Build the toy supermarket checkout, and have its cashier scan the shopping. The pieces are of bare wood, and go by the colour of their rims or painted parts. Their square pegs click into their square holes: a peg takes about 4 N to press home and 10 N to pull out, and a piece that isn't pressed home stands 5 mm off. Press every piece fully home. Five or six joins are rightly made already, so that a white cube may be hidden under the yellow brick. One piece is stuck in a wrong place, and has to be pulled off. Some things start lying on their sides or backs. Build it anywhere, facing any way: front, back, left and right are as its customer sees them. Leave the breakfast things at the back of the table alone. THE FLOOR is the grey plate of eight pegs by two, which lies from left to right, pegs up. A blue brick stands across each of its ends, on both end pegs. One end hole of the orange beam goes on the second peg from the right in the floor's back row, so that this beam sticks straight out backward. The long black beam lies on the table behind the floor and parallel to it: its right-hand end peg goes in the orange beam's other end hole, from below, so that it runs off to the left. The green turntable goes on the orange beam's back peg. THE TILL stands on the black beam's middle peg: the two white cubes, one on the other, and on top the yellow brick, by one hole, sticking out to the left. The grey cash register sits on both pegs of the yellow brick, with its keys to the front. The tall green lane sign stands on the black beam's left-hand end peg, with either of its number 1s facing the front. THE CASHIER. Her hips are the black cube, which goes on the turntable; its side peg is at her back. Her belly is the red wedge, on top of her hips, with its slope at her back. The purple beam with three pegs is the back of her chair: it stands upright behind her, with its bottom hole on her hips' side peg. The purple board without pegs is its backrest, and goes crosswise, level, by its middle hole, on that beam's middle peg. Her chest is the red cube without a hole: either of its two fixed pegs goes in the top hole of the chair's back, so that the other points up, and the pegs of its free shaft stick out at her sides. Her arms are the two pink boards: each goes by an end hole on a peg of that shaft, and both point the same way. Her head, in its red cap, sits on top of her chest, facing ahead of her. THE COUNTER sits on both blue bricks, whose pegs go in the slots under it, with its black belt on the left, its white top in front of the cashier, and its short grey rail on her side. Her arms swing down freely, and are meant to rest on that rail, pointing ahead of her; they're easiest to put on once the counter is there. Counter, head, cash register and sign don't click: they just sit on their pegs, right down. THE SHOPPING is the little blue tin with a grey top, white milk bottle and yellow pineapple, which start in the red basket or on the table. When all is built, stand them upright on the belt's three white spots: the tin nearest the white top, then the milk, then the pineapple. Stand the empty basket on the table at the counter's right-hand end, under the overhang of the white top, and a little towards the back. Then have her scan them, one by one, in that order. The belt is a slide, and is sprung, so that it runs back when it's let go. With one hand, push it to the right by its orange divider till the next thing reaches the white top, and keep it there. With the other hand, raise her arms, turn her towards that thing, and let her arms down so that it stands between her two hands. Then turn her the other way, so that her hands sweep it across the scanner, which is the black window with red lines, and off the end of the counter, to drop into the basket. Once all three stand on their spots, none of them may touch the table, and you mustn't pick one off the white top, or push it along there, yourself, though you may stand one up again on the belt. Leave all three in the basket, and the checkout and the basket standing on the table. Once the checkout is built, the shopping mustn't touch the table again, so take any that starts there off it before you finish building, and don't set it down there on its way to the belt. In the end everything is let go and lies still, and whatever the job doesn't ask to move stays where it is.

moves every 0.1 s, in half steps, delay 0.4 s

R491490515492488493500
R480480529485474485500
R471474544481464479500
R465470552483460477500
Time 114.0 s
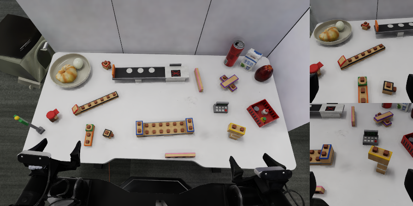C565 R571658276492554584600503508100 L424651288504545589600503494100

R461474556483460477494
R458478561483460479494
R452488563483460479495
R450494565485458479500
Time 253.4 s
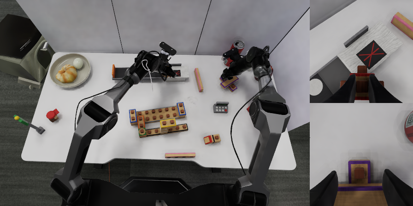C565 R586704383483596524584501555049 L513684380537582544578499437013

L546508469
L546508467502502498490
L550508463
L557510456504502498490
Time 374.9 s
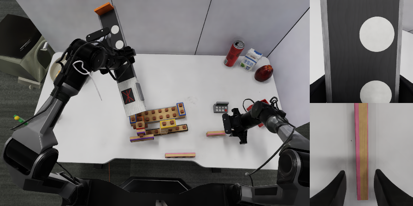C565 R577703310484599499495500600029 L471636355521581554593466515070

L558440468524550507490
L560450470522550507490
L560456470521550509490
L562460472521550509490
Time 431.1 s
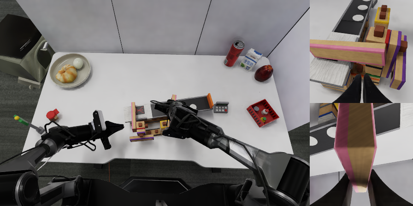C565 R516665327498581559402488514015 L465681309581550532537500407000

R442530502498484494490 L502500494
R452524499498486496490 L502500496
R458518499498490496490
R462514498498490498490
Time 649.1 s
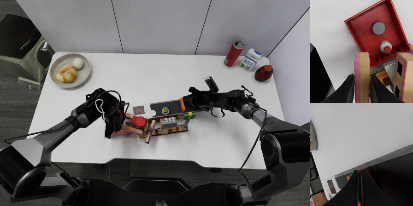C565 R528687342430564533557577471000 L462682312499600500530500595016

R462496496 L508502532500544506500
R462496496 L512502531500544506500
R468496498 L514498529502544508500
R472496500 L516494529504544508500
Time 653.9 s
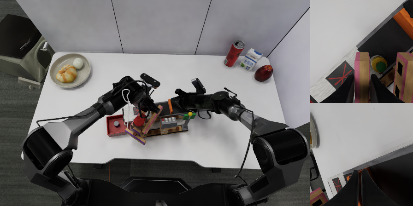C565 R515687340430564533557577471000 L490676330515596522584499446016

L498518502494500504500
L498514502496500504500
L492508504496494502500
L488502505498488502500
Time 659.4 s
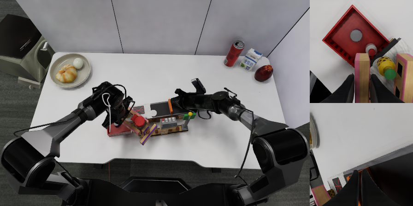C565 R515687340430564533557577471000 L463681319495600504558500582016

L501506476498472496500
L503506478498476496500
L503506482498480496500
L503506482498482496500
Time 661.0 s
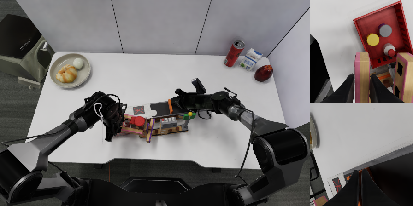C565 R515687340430564533557577471000 L461681310499600501519499598016

hold
hold
hold
R504502502 L498500508496514502500
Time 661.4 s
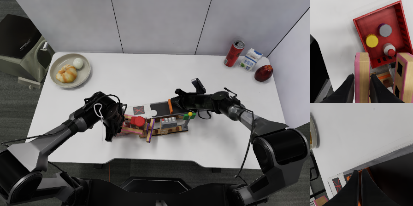C565 R515687340430564533557577471000 L461681310499600502519499598016

R510502501498502500500 L497498520494528504500
R516502501 L498498528496540506500
R524500503500500500500 L498498532498542506500
R536500502 L498498534498542506500
R544502499 L498500534500542508500
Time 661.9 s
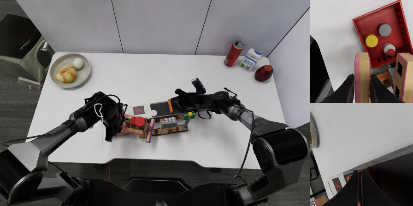C565 R515687340430564533557577471000 L462682311499600502522499597016

R562502500 L502498532500544508500
R576502501 L504498532500544508500
R558502496 L501498522500530506500
R562502496 L503498522500530506500
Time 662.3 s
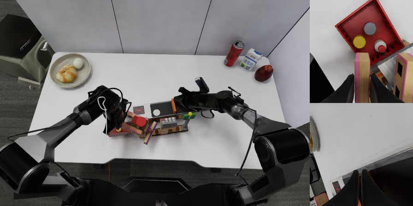C565 R518686342431563534556577470000 L462682315498600501541500591016

R570502500 L505498524502532506500
R556502499 L503498518502528506500
R560502502502496498500 L507496520502530506500
R568504504 L511496521502534506500
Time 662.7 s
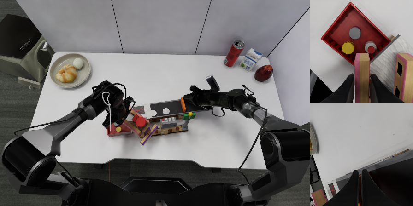C565 R529687344431563534555577470000 L464681320496600503561500579016

R554504501 L509496517502528506500
R558506500 L511496519502530506500
R566506502 L513496521502534506500
R564506502 L518496525502542504500
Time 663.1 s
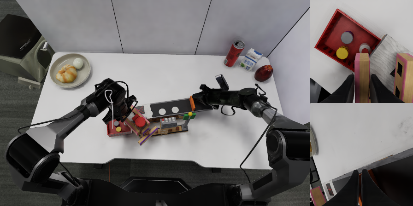C565 R540686345430563535556578471000 L465681323495600505573500568016

R556506501 L519498523504544504500
R538506496 L521498523504544504500
R528506494498496498500 L523500521504544506500
R520506495 L525500521504544506500
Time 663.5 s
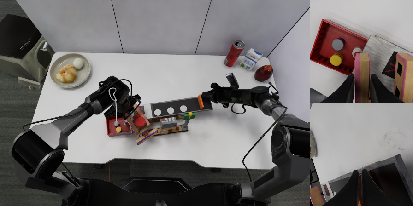C565 R551686347431563535556578471000 L468681326495600508584500554016

R516506495 L527500518504546504500
R520492495 L517508513500532502500
R524480497 L507514510496518502500
R524476497 L500518504494506502500
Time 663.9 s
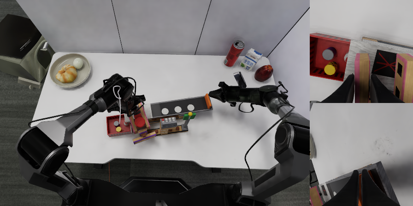C565 R557686348431563535556578471000 L472680329496599511594500534016

R522476495 L496518502492502502500
R516484493 L496512502494500500500
R510490493 L496508502494500500515
R504494494 L496506502496500502515
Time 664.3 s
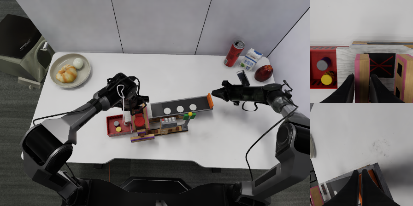C565 R560684348431563535557578472000 L475681331498599512598500518016

R504496494 L494502502498500502507
R504496494 L494500504
R504496494 L494498504
R502496494 L494498504
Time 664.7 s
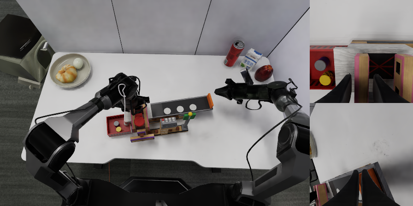C565 R562682348430563534556578472000 L475683330498599510598500517022

L494492502
L496486500
L494484500
L494480498
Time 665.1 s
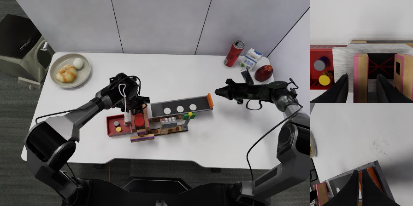C565 R562682348430563534557577472000 L475683330498600509599500517030

L494478498
L496480498
L496484498
L496486498
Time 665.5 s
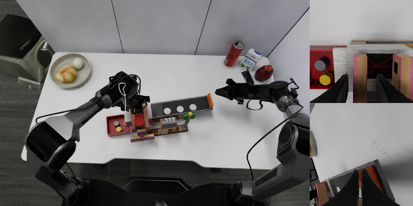C565 R563681348430563534557577472000 L475682331498600509599501517030

L496488498
L496488498
L498492500
L498494500
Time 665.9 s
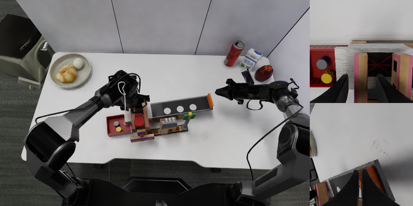C565 R563681348430563534557577472000 L475681331498600509599501517030

hold
hold
hold
hold
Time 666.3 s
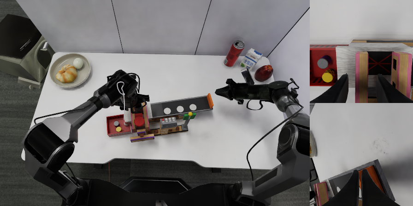C565 R563681348430563534557577472000 L475680331498600510599500517030

hold
R488478475503492488490 L478476497506500496500
R479456447508486473500 L458452495511502491500
R478448437510484469500 L443440489517502489500
R480454439512484469500 L443442485519504489500
R487466451510488471500 L449450485519504489500
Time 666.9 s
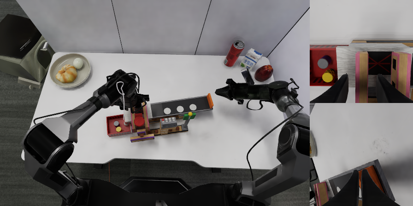C565 R563681347431564534557577472000 L474679331498599510599500517030

R493470452510490471500 L451452485521504489500
R495470452512492471500 L451452483523504489500
R497470454512494473500 L453454481523504489500
R499472454514494473500 L451458477525504490500
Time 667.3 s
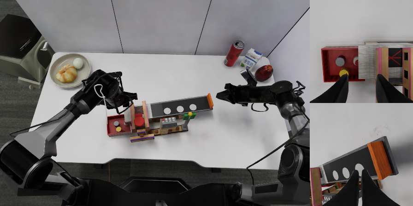C565 R560672337438572532571569482000 L464668328503598519599494516030

R503472456516496471500 L450460471529504490500
R505472458516496473500 L452462471528504492500
R509472457518498473500 L452464467530502494500
R511472457520498473500 L452466463534502494500
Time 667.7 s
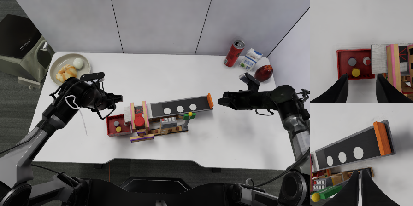C565 R559666328447578533581558491000 L454659324508595530598487513030

R512474461519498475500 L456472465532502496500
R518472459522498473500 L456476463534502498500
R521468453526500470500 L455480457536502500500
R518476467521500477500 L468488470528502500500
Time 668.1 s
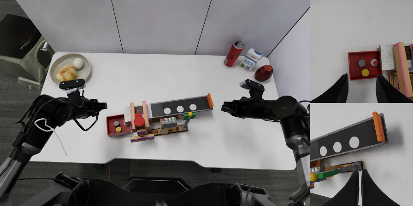C565 R559661320457582538588547497000 L446653318512590542598483510030

R522476467523502477500 L470490466530502504500
R526474462526502474500 L468490460536502506500
R520478473521502481500 L476494473528500504500
R523478477523502483500 L490494493518502503500
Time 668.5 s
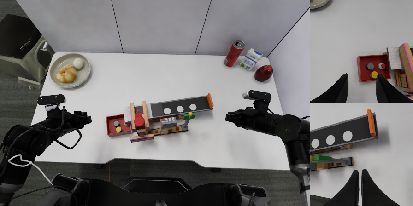C565 R562656310470583548595531505000 L436648308512579560598481506030

R523476477523504485500 L502496508508502500500
R523478477523504483500 L505498510506502498500
R517480487519502487500 L505498510
R515480491517502491500 L505498510
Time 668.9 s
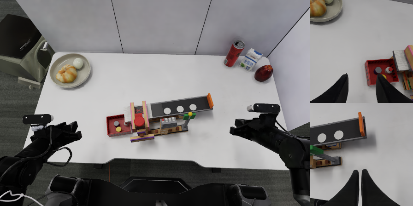C565 R566652303481579558598519507000 L430646301509569572599483503030

R514484495515502491500 L504498508
R514484495515502491500 L502498506
R512484497516502493500
R512484497516502493500
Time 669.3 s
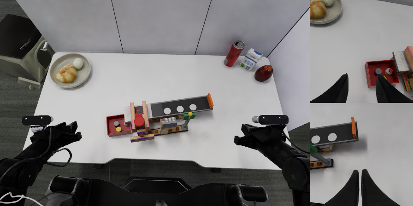C565 R569649298488574566599510507000 L430646301510568573599483502030

R512484497514500493500
R512484497514500493500
R508486500512500495500
R500492502508498498500
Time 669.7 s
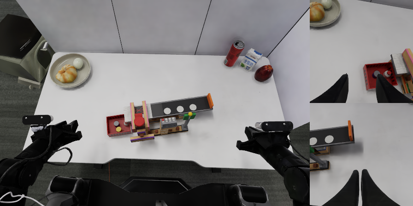C565 R570647296491571570600507506000 L431646302511567574598482502030

R496496504
R496498506
R498496506
R498496506
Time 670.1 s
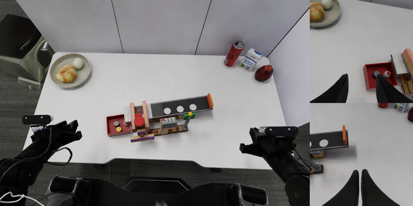C565 R573645294495566575600502505000 L431646302511566574598482502030

R498496506
R500496506
R500496504
R502498504
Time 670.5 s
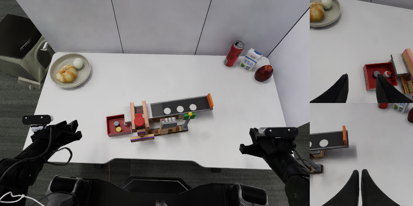C565 R573646294495566575600501505000 L431646302511566574598482502030

hold
hold
hold
hold
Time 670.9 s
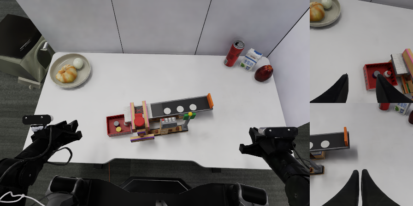C565 R573645294495565575600501506000 L431646302511567574598482502030

hold
hold
hold
R500502500498500500530
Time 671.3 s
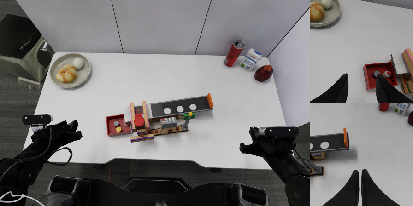C565 R573645295495565576600501506000 L431646302511567574598482502030

R498500500500500500530
R498500500500500500520
hold
hold
hold
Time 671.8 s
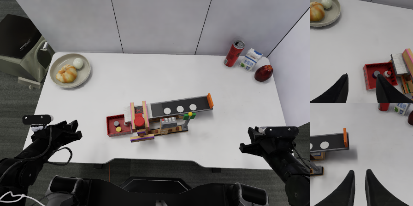C565 R573645295495565576600501506017 L431646302511567574598482502030

hold
hold
hold
hold
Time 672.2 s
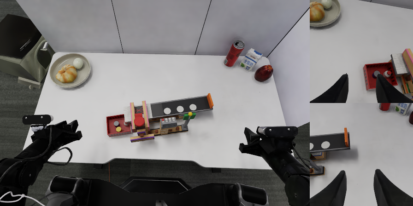C565 R572645295494565576600502506029 L431646302511567574598482502030

hold
hold
hold
hold
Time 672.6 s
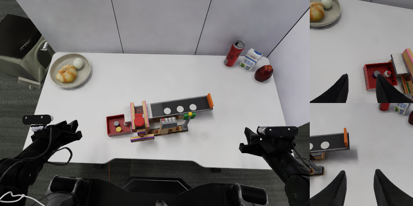C565 R573645295495565576600502506029 L431646302511567574598482502030

hold
hold
hold
hold
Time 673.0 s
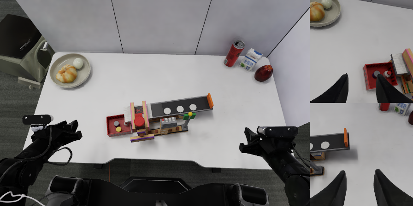C565 R573645295495565576600502506029 L431646302511567574598482502030

hold
hold
hold
hold
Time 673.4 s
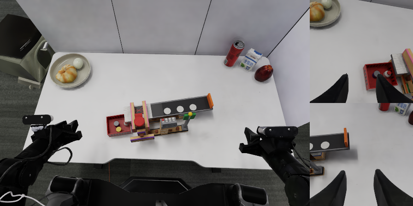C565 R573645295495565576600502506029 L431646302511567574598482502030

done
